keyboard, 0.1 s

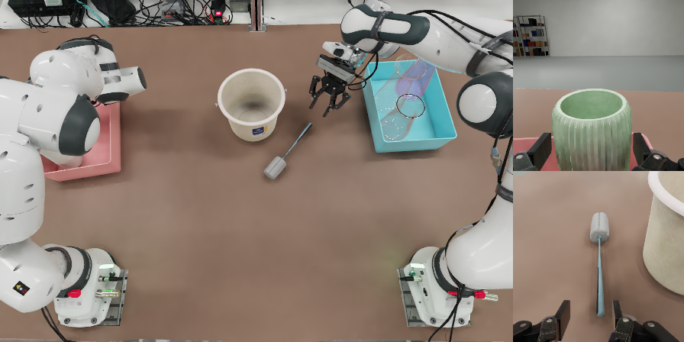R 189 952 580, -42 72 -56, -78 4 63, 48. L -724 922 604, -97 22 -10, -10 1 100, 86. Camera 1057, -2 94 35, 100 2 0

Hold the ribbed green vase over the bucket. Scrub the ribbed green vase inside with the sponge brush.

R> a2 f9 s3 x1
